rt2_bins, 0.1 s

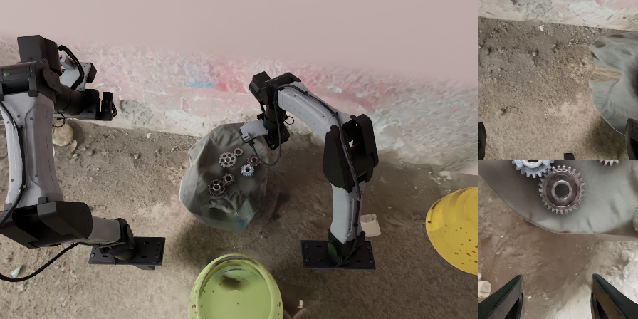R 327 -112 113, 0 0 -100, 93 37 0, 48. L 281 357 307, 46 -1 -89, 0 -100 1, 98. Camera -171 -13 886, 49 0 -87, 2 -100 1

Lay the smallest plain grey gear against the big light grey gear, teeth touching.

1 128 128 128 128 128 128 130 128 128 128 128 128 128 0
